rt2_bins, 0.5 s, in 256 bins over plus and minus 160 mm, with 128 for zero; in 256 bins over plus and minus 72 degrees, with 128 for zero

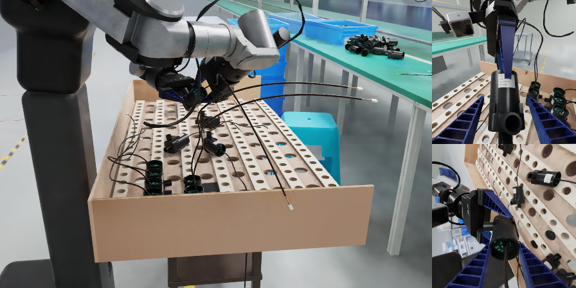R 328 -20 260, -38 72 -58, 40 -43 -81, 43. L 313 7 239, 46 -88 -7, -88 -47 1, 71. Camera 240 -1157 558, 11 92 -37, 99 -12 0

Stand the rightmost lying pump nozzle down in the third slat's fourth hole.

0 133 96 133 118 116 142 255 107 178 126 132 130 127 62
